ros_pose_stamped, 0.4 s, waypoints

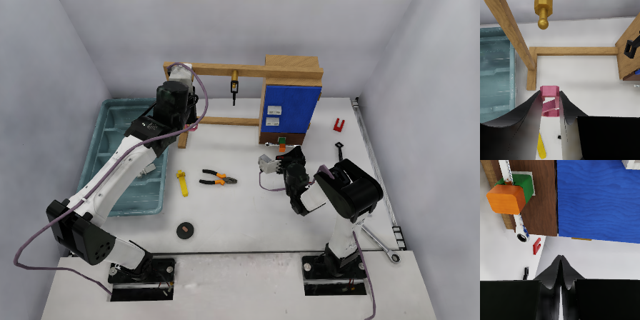R 398 -222 113, 99 0 -14, 14 -1 99, 0. L 402 146 332, 92 -6 -39, -6 -100 0, 20. Camera -167 10 942, 53 -2 -85, -2 -100 1
right_pose: {position: {x: 0.3985, y: -0.2217, z: 0.1130}, orientation: {x: 0.537, y: 0.532, z: 0.464, w: 0.462}}
right_gripper: {position: 0.0000}
left_pose: {position: {x: 0.4022, y: 0.1458, z: 0.3324}, orientation: {x: 0.834, y: -0.027, z: 0.550, w: 0.016}}
left_gripper: {position: 0.0202}

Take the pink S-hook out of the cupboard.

left_pose: {position: {x: 0.3474, y: 0.1191, z: 0.2209}, orientation: {x: 0.955, y: -0.008, z: 0.296, w: 0.015}}
left_gripper: {position: 0.0002}
